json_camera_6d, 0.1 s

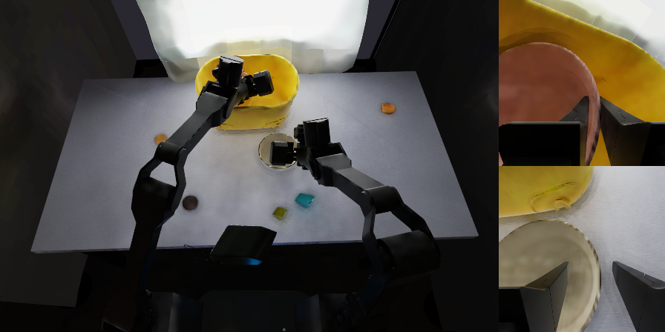R 136 -45 868, -17 -21 96, 98 3 18, 43. L -1 -246 899, 34 -45 83, 89 -12 -43, 6. Camera 800, -1 -46 -89
{"right": {"position": [0.136, -0.045, 0.868], "rotation": [0.067, -0.976, -0.205, 0.983, 0.029, 0.183], "gripper": 0.043}, "left": {"position": [-0.001, -0.246, 0.899], "rotation": [-0.295, -0.883, -0.364, 0.895, -0.122, -0.430], "gripper": 0.006}}

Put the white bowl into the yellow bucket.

{"right": {"position": [0.136, -0.045, 0.868], "rotation": [0.067, -0.976, -0.205, 0.983, 0.029, 0.183], "gripper": 0.042}, "left": {"position": [-0.001, -0.247, 0.898], "rotation": [-0.295, -0.883, -0.365, 0.894, -0.121, -0.431], "gripper": 0.000}}
